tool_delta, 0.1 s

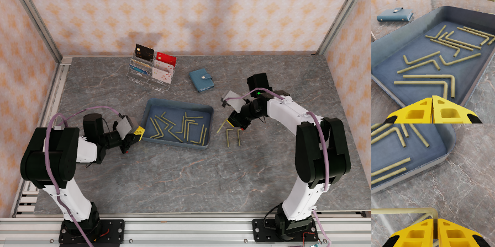R 166 878 525, -45 86 25, 55 4 84, 4. L -164 897 484, 80 36 48, 50 6 -87, 0. Camera 952, 0 87 50, 100 0 0

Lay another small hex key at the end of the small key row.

R465509445523510455496 L481507499500493492500
